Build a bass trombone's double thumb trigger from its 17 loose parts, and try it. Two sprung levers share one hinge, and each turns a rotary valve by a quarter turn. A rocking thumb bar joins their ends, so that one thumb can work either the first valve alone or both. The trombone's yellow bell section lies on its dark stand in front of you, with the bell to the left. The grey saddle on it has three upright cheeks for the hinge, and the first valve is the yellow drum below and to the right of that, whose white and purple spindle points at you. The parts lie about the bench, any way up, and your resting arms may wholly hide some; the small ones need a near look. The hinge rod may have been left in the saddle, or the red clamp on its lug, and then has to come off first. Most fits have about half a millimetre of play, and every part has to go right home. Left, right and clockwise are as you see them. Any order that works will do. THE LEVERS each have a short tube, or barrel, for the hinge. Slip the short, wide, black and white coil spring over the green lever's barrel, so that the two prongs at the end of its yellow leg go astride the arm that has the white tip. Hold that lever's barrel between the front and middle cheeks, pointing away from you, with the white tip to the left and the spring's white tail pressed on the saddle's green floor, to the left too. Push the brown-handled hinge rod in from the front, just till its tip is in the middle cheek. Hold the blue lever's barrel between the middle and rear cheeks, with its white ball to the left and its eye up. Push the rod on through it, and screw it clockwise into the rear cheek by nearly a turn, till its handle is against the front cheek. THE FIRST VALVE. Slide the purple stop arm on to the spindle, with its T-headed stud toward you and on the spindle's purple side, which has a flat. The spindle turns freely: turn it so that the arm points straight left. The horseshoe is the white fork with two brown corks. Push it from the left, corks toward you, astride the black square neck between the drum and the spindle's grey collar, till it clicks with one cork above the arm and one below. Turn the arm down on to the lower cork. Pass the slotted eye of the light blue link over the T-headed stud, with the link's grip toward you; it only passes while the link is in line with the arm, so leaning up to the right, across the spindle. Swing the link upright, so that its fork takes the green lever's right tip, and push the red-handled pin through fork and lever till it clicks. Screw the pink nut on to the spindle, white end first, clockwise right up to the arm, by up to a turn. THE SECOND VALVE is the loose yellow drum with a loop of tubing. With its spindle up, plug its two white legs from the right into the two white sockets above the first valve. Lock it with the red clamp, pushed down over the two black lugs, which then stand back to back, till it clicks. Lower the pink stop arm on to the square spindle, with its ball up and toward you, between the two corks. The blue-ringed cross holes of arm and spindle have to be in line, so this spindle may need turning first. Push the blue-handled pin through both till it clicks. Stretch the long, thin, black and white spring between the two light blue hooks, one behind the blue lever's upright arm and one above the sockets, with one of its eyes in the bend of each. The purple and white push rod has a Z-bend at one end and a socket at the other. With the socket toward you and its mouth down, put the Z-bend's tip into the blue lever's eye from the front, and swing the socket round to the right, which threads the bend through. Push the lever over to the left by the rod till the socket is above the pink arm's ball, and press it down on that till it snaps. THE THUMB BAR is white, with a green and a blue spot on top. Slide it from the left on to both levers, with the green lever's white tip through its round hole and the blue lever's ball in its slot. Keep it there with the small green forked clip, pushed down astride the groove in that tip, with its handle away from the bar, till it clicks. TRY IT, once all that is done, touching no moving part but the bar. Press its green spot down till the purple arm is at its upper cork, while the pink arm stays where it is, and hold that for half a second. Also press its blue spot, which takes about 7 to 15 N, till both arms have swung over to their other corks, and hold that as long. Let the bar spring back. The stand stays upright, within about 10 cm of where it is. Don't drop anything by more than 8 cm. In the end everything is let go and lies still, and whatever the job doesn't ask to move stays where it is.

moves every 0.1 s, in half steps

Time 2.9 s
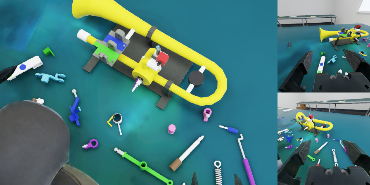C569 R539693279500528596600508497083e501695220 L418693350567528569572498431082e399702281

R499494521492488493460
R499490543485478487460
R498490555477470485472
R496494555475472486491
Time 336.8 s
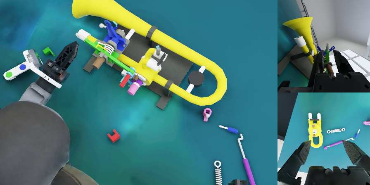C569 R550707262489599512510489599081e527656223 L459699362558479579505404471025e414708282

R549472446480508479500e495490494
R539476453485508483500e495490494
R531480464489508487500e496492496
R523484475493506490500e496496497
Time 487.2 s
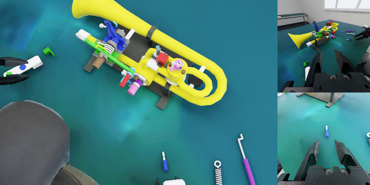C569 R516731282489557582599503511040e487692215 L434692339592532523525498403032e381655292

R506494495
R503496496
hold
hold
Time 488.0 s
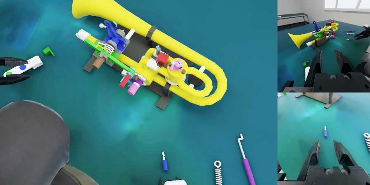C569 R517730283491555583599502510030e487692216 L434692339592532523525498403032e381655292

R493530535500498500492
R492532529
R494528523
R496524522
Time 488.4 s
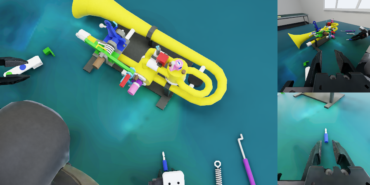C569 R516734288490555583599502510026e488696219 L434692339592532523525498403032e381655292

R496516513
R496510506
R498504501497498499474
R498504501497498499474
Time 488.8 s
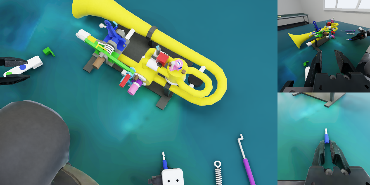C569 R516736289490555583599502510011e489697220 L434692339592532523525498403032e381655292

R499504503500498500488
R499504503499498498492
R498502501499498498492
R497502499497500499492
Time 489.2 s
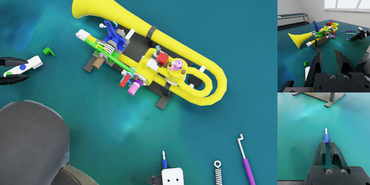C569 R516736289490555583599501511009e489697220 L434692339592532523525498403032e381655292

R497480499
R499458498
R501438502
R502428504
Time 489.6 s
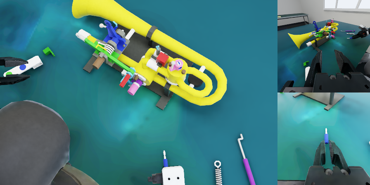C569 R516730289491558581599501510009e489696219 L434692339592532523525498403032e381655292

R499450503
R499474503
R499490503
R499492503
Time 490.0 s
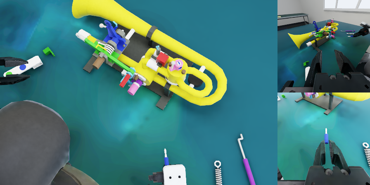C569 R517726289491557581600501510009e490695218 L434692339592532523525498403032e381655292

R499492503
R499494503
R499496503
R499496503
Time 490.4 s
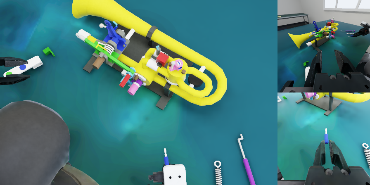C569 R516725289491556582599501510009e490695218 L434692339592532523525498403032e381655292

hold
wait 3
R513470534507492487492
R527438567513482476492
R534418586516478470492
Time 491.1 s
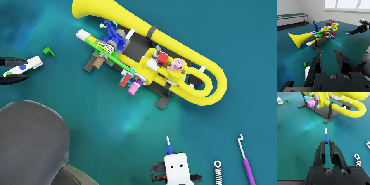C569 R519717297489552585598490518009e497697223 L434692339592532523525498403032e381655292

R537420582514482470492
R535422583514482470492
R538422584513482469492
R538430580512482471492
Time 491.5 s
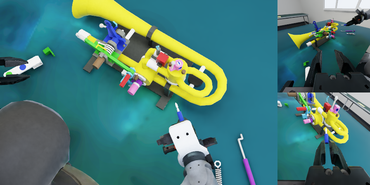C569 R525701314486545588590468530009e514698235 L434692339592532523525498403032e381655292

R538436575512484474492
R534450568509488478492
R528460564507490479492
R520488544504496487492
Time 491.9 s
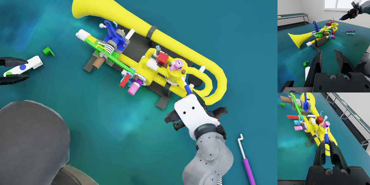C569 R528693326483541589582455536009e523695246 L434692339592532523525498403032e381655292

R512504528501500493492
R508510516
R507504514
R507502514503504496492
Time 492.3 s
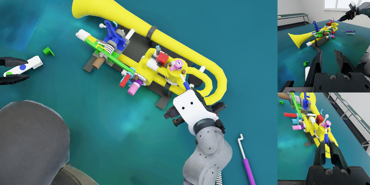C569 R528695328482542589581455538009e523695248 L434692339592532523525498403032e381655292

R508500516504504496492
R508502516504504496492
R509500513503504496492
R510496511503504496492
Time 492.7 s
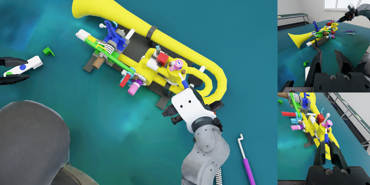C569 R527697329482542589581455537009e523695249 L434692339592532523525498403032e381655292

R511492508503504496492
R512492505503504496492
R512490505503504496492
R512490505503504496492
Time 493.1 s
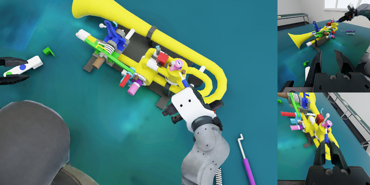C569 R527697330483542589581455537009e523695249 L434692339592532523525498403032e381655292

R509492504
R508496503
R504498500
hold
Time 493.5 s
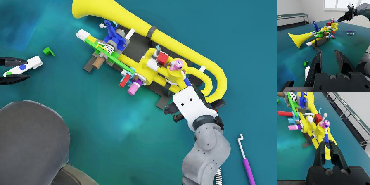C569 R529696330484542590581454536009e523695250 L434692339592532523525498403032e381655292

hold
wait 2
R500500500501500497492
R503500496
R501500502
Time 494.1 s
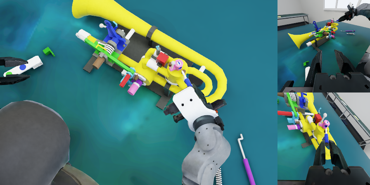C569 R529696330485541590581453535009e523695250 L434692339592532523525498403032e381655292

R497500508
R496500509
R496504509
R496504511
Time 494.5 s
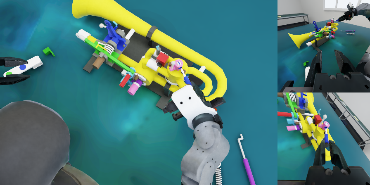C569 R528695332485541590580452535009e523695251 L434692339592532523525498403032e381655292

R496504511
R496504509
R494504510
R496502509
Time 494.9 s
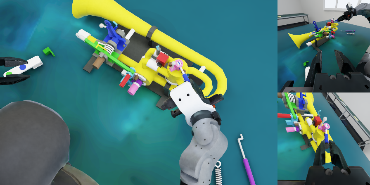C569 R527695333485541590580452535009e523695252 L434692339592532523525498403032e381655292

R496504511
R496504511
R496504511
R496504511
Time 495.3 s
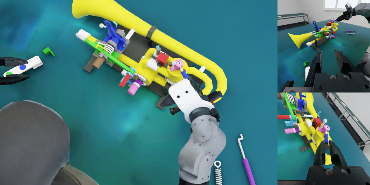C569 R527695335485540590580452535009e523695254 L434692339592532523525498403032e381655292

R495506512
R496506511
R496506511
R495506512
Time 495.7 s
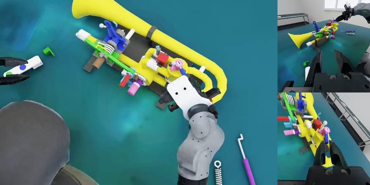C569 R526695337485540590580452535009e523695255 L434692339592532523525498403032e381655292

R496506509
R496504509498500501492
R494502510
R493504508498498501492
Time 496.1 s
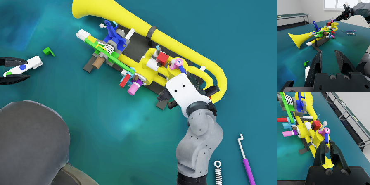C569 R526695338485540590580451535009e523695257 L434692339592532523525498403032e381655292

R488502508500496500492
R500500500500500500492
R500500500
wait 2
R498500501500500500514
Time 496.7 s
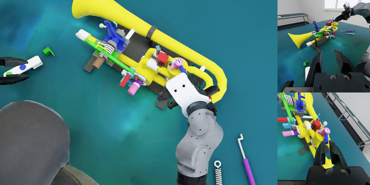C569 R526695338485541590580451535010e523695257 L434692339592532523525498403032e381655292

R498502501500500500510
R498502501500498500506
hold
hold
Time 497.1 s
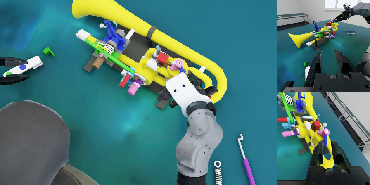C569 R526695338485540590580451535018e523695256 L434692339592532523525498403032e381655292

hold
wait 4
R502490481
R504482464
R512494443494506505500
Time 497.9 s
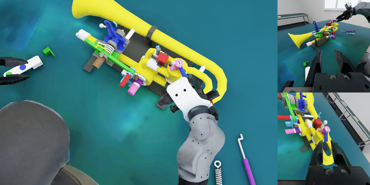C569 R526694334485542590580451536018e524695253 L434692339592532523525498403032e381655292

R519510435489512510500
R521518436486516512500
R524520436486516512500
R525526434484516513500
